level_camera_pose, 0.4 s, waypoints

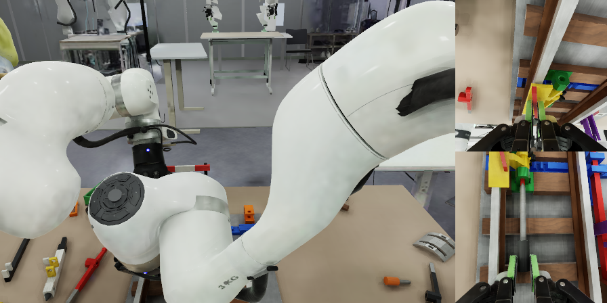R -138 513 509, -2 86 51, 100 -1 5, 16. L -182 482 683, 14 86 -48, 96 0 28, 5. Camera 557, 0 43 90, 100 1 0
R465628377498586551600499505016 L455621421514586452596500528005

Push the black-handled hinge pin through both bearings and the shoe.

R465628377498586551600499505000 L454621421514586452596500528000
